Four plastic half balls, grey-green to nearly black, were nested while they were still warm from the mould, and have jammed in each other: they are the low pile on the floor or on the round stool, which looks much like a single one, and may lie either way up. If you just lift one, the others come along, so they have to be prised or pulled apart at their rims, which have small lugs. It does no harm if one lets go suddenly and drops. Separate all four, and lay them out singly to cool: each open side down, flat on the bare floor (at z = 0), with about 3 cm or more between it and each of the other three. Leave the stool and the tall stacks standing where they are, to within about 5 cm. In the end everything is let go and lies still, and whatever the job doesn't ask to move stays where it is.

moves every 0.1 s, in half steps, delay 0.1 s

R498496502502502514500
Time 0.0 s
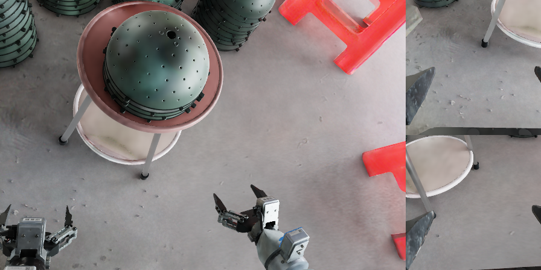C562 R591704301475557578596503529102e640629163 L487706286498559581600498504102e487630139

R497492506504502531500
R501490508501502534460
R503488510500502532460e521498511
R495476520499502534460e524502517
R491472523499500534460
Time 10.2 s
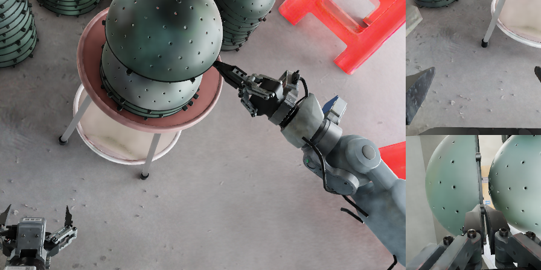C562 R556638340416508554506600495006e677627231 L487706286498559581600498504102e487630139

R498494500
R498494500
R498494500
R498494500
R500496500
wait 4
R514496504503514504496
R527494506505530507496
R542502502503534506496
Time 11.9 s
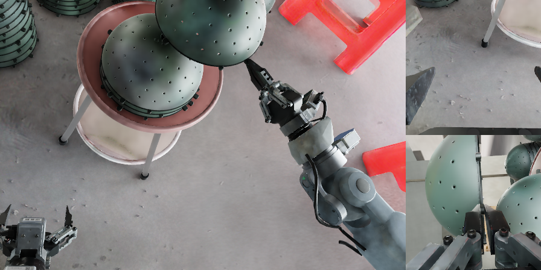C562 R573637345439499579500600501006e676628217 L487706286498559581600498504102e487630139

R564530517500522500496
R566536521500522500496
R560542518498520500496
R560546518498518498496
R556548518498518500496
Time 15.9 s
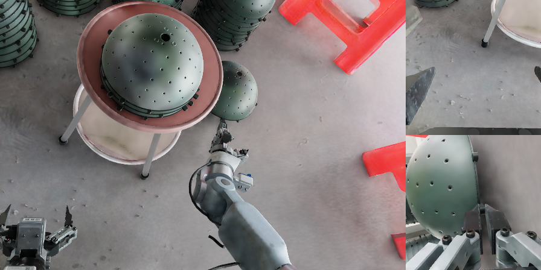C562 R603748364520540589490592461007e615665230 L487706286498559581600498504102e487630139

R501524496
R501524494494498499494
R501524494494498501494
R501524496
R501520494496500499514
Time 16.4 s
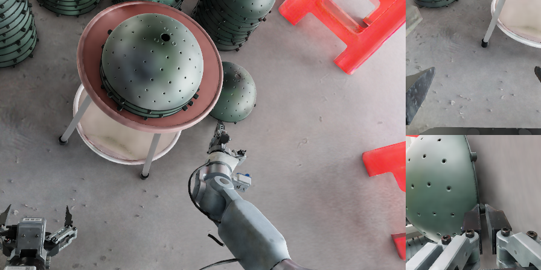C562 R603752364520542588490591459008e616665233 L487706286498559581600498504102e487630139

R501514494496500499510
R497508496498500500508e511498510
R498504498e511498510
hold
hold
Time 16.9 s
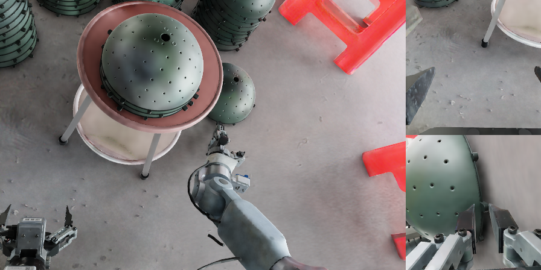C562 R603754364520543588490590458017e617664234 L487706286498559581600498504102e487630139

R500504498
R498504498
hold
hold
hold
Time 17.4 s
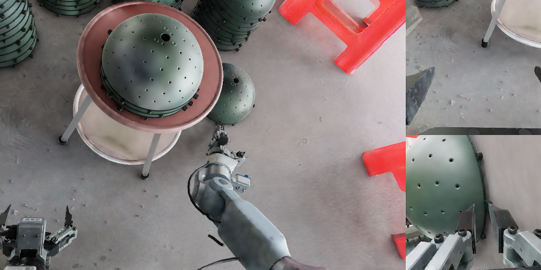C562 R603754363520544588490590457017e617664234 L487706286498559581600498504102e487630139

hold
hold
R496496481
R491494462
R482472451502486500496
R476446450504474499500
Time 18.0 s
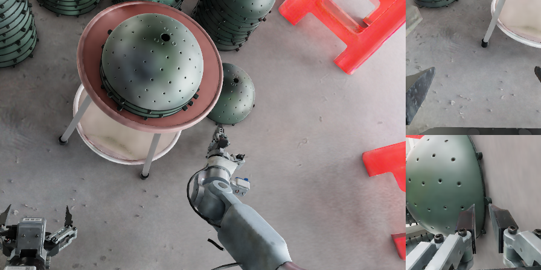C562 R602752360519543588491590458016e620664230 L487706286498559581600498504102e487630139

R474420452506470499484
R458408450508468501486
R454402449508470503493
R456404450506474503500
R452404451506476503500e552466442
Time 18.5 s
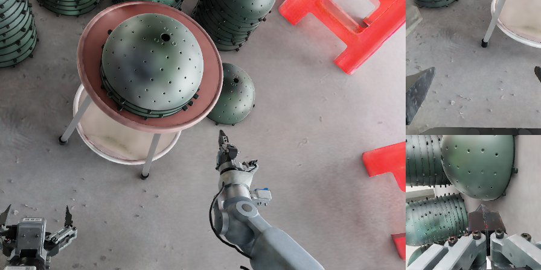C562 R596732349497538593502593462000e641657216 L487706286498559581600498504102e487630139

R452404451506476503500e544466445
R456406452504480503500
R459404456506480501500
R451402457506478503500
R450408455504476503500
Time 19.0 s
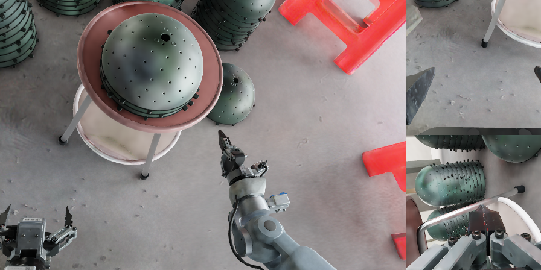C562 R585708338478533592508594468000e655648206 L487706286498559581600498504102e487630139

R443406458506476503500e537462479
R443406460506476503500e531466482
R442408464505476505500
R440408470505474505500
R430416478505470505500
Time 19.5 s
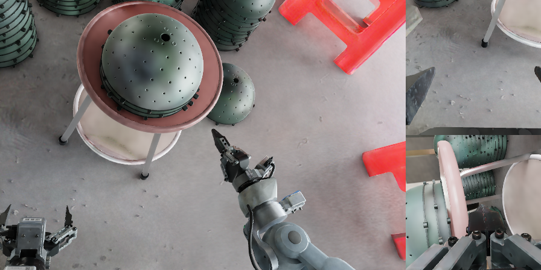C562 R571686329458528586512596475000e665639205 L487706286498559581600498504102e487630139

R427420488507468505500
R447448503508476503500
R468474510506484503500
R481492509502490502500
R487496508502492500500e493508507
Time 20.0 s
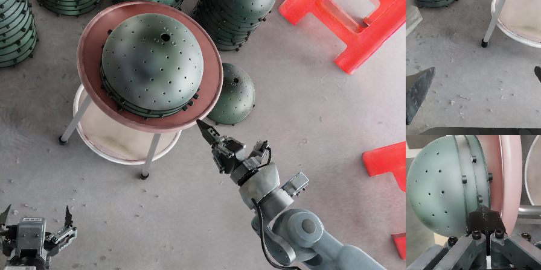C562 R558673327440522577513597482000e669636211 L487706286498559581600498504102e487630139

R487496506502494500500e493508505
R491496509500494500500
R487494508500494502500
R489496507502494500500
R494500503
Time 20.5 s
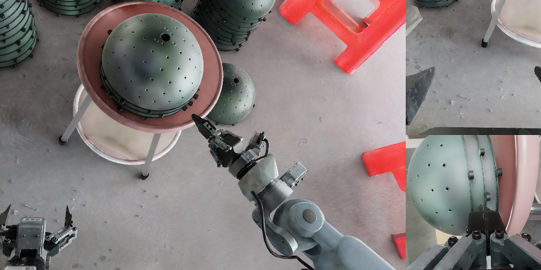C562 R555671329435521573514598484000e669637214 L487706286498559581600498504102e487630139

hold
hold
hold
R499502510500498500500
R497504522500496500500
R493504525
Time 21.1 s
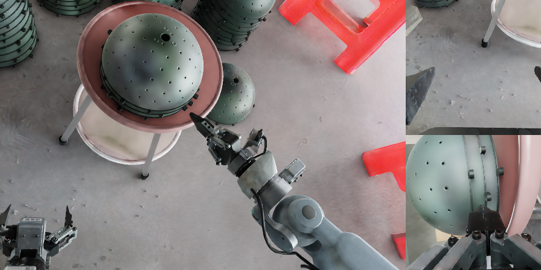C562 R554671330433521572514598485000e668638216 L487706286498559581600498504102e487630139

R489504521
R484504516
R486504514
R490504511
R495504505500500500514
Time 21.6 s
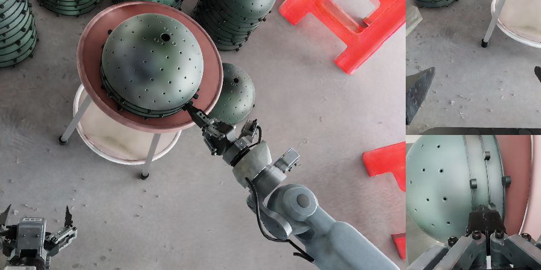C562 R552672335433520571514598485000e666641219 L487706286498559581600498504102e487630139

R498504502498500500507
R498498502498500500514
R498488502500500500509
R496484501500500500519
R498484502500500502515
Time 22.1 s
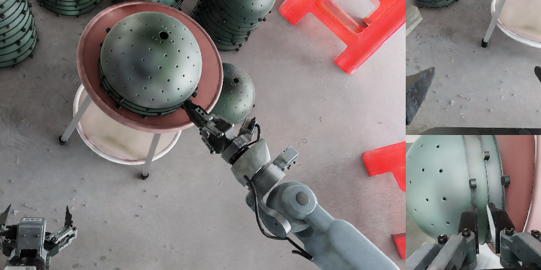C562 R551672336433521571515598484012e665641220 L487706286498559581600498504102e487630139

R497486504502500502514
R501492504500500500506
R500496502
hold
hold
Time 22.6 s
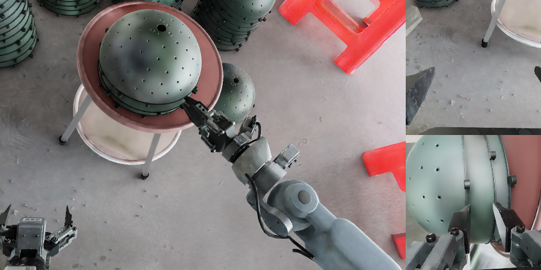C562 R551670336433521571514598484026e665641220 L487706286498559581600498504102e487630139

hold
R502500500502500500496
R502502500
R502506498500500500493
R500508498498500500495
R500508498500500500493
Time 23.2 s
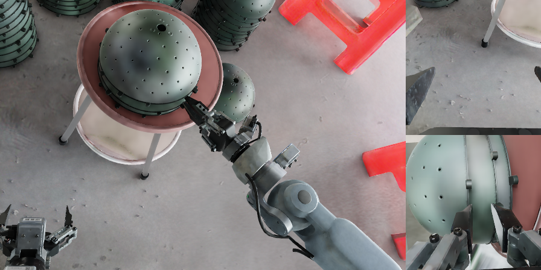C562 R551670336433520571514598485021e665641220 L487706286498559581600498504102e487630139

R501510496500500500495
R501510496498500500494
R501510496498500500495
R501512496498500500494
R501512494
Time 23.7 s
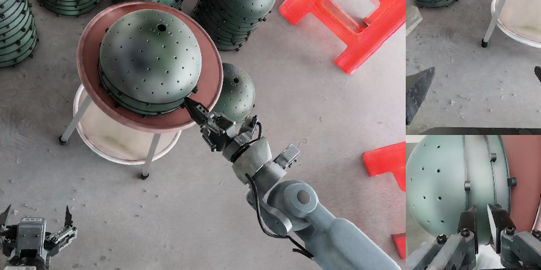C562 R551671336433520571514598486012e665641220 L487706286498559581600498504102e487630139

R510506483
R520500472
R525496477502492502509
R524492487505484507509
R530496504505482505507
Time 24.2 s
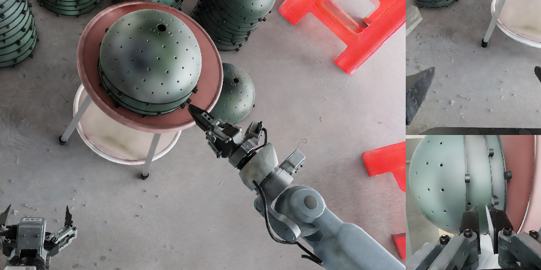C562 R554669332429518568512598487012e669637219 L487706286498559581600498504102e487630139

R529500510503486504500
R526494516504488503500
R520496513504490503500
R515498510504494503500e501498506
R509500509502494502500
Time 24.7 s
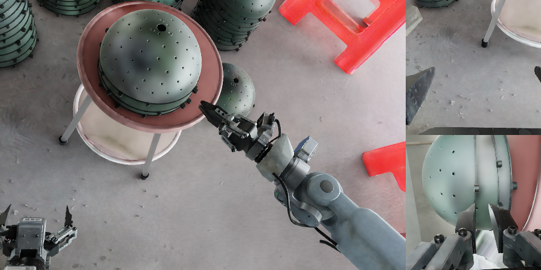C562 R559667334421512560510599493016e674632223 L487706286498559581600498504102e487630139

R507496511503490504500
R510494515503488506500
R512500518503488504500
R509504511502492502500
R505506507
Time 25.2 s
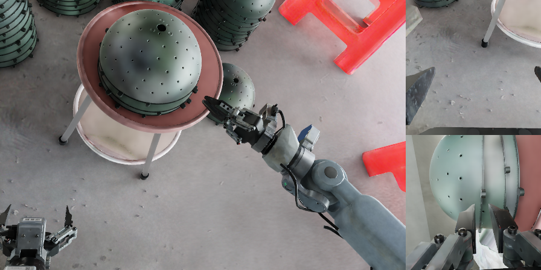C562 R560665336415507552506600496016e673633226 L487706286498559581600498504102e487630139

R502504500
hold
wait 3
R493504507500504500500
R484504516500506500500
R478502517
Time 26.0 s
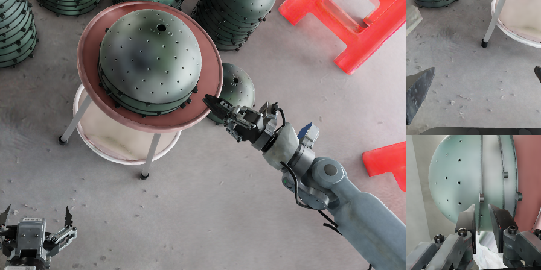C562 R560666338415507552506600496016e672634227 L487706286498559581600498504102e487630139

R480500515
R482502516
R482502516
R488500511500502500493
R496498503500502500493
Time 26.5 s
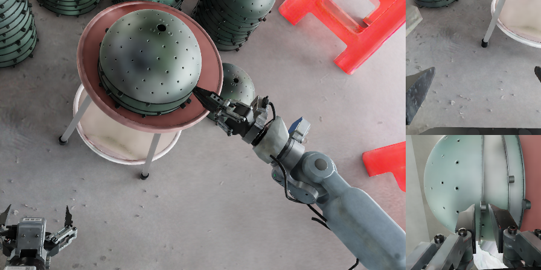C562 R555666341416507553505600496016e669638229 L487706286498559581600498504102e487630139

R498498500500500500486e507492507
R498498500500500500489e509490509
R500492502
R500488502
R498460502
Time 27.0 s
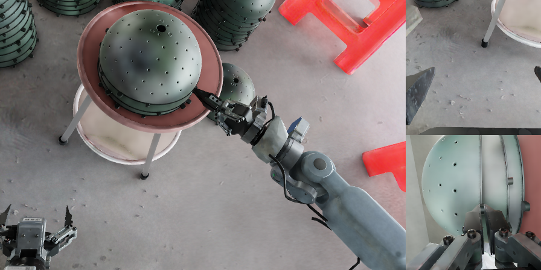C562 R555667341416507553506600495005e670636231 L487706286498559581600498504102e487630139

R498432502
R498414500
R498416498
R498420498
R498418498
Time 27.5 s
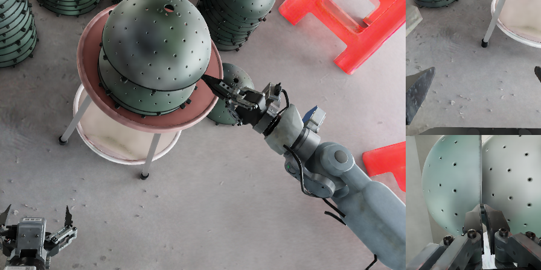C562 R555651342416507554506600495005e674631231 L487706286498559581600498504102e487630139

R496448497
R496478497e497504496
R500496500e495510495
R500496500
hold
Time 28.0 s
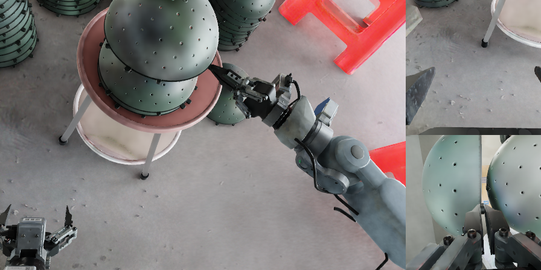C562 R555643342416507554506600496005e675629231 L487706286498559581600498504102e487630139

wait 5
R513496506502516502496
R527492512505530505496
R537492507505534507496
R545492508503536506496
R555498509503536504496
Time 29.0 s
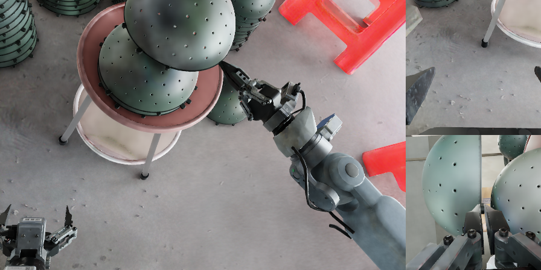C562 R562642344429503570503600498005e674631224 L487706286498559581600498504102e487630139

R559500508503536504496
R565510509502534502496e479518447
R564516507502532502496e475520448
R568524507500530502496
R564528507500526502496
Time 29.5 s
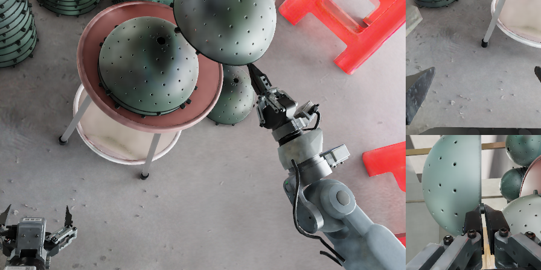C562 R579644347456500590500600500005e669636211 L487706286498559581600498504102e487630139

R563532509500526500496
R563540509498526500496
R560542506498522500496
R558544506498522498496
R560546506498522498496e467522473
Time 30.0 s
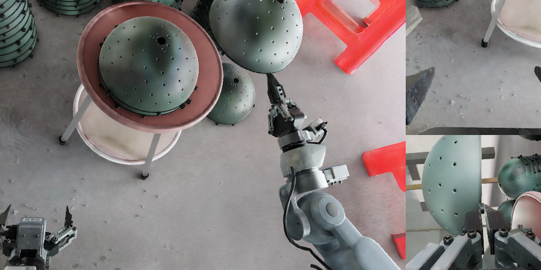C562 R593652349474500597500600500005e665639204 L487706286498559581600498504102e487630139

R556548506498520500496e463524473
R558550506496520499496
R557550508496520499496
R556550506498520500496
R554552505498520500496
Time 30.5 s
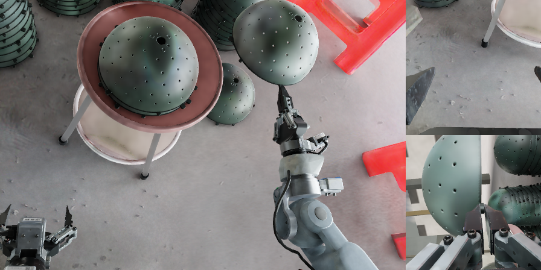C562 R606664350491503600499600497005e657643199 L487706286498559581600498504102e487630139

R552552507496520497496e454528486
R551550509496518497496e449530487
R552552507496518501496
R552554507498518500496
R550552507498518500496
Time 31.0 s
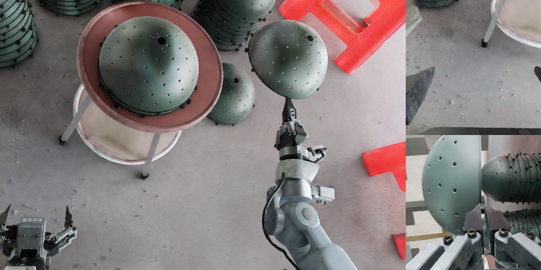C562 R618677351508506600499600494005e647649196 L487706286498559581600498504102e487630139

R548554506496518499496
R548554506496518499496e445528503
R545554508496518499496e441530504
R548558506496520501496
R546556506496518501496
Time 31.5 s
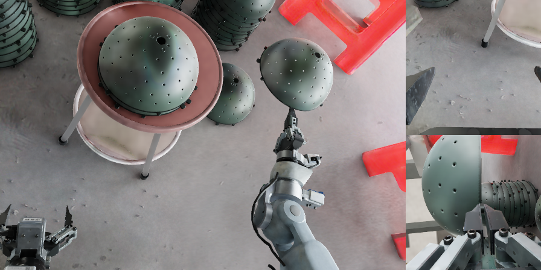C562 R630691352523510597497600491005e636655197 L487706286498559581600498504102e487630139

R544556506496518501496
R544558506496520499496
R542558506496520499496
R540558505496518501496
R540558505496520501496
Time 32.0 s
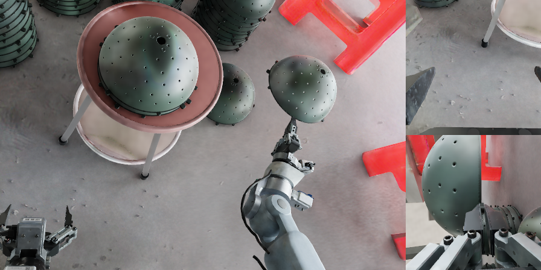C562 R640706353538514591494599487005e627660203 L487706286498559581600498504102e487630139

R540560505494520501496
R538560505494522503496
R540560505494522503496
R534560505493524505496
R534562503493526505496
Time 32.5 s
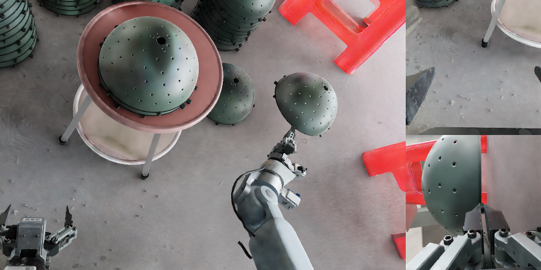C562 R649721353554520582488598483005e617664213 L487706286498559581600498504102e487630139

R528560502493530505496
R526562501491532507496
R514550502490534511496e455502577
R508538499488534511496
R499538506491518509496
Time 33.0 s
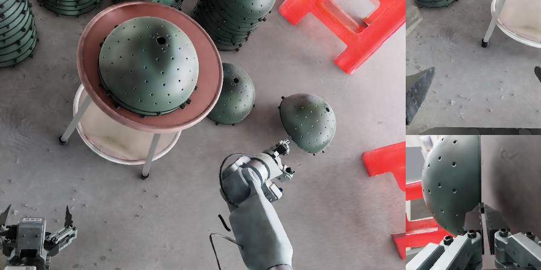C562 R655736351573531561476595480005e605666228 L487706286498559581600498504102e487630139

R499546510495504507496
R504552501493500507496
R505552495491502507496
R504542497493502507495
R504534499495500505495
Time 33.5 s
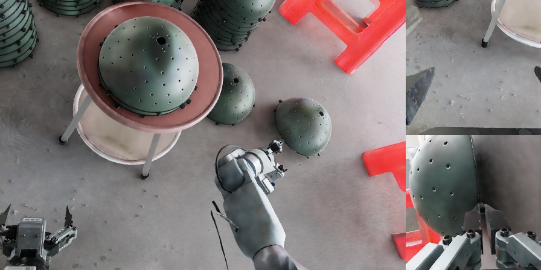C562 R655746353573539556469592477007e602665237 L487706286498559581600498504102e487630139

R504528499
R504524497497500504494
R504522499497502504494
R504520499496502503494
R504518499e517498512
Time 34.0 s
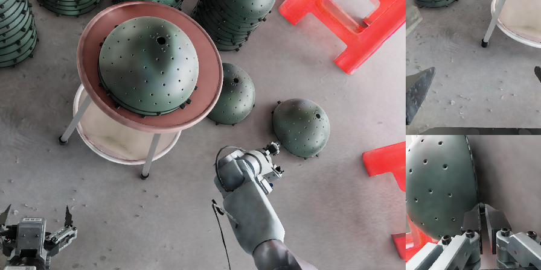C562 R655752353572542555466591475008e603664241 L487706286498559581600498504102e487630139

R504516499e519498509
R504510499498498500514
R502508500498498500510
R502502500498500500508
hold
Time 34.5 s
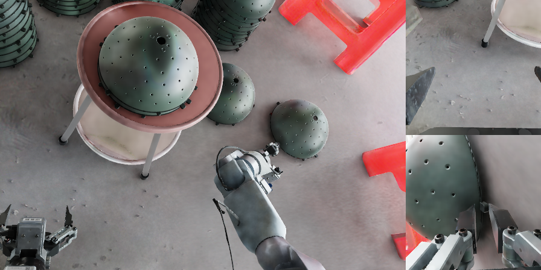C562 R655755352572544554465590474016e605664243 L487706286498559581600498504102e487630139

R504498503
R504498503
R504498503
hold
hold
hold
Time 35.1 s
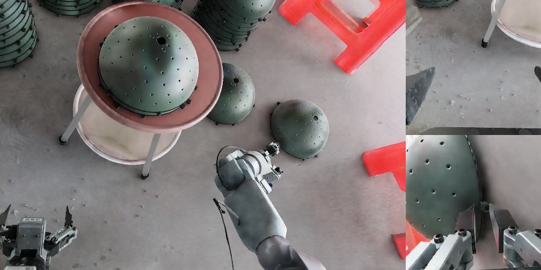C562 R655754352572544554465590474017e605664242 L487706286498559581600498504102e487630139

hold
R483496488
R467492475500498500500
R457484476502482500500
R460478481502470500500
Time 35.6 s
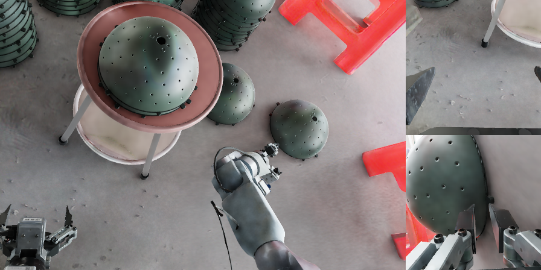C562 R651753351570543556466590473017e605664238 L487706286498559581600498504102e487630139

R464460485502464498492
R455446490502462498492
R441436490504460499486
R435432489504460499490
R427426486502460500500
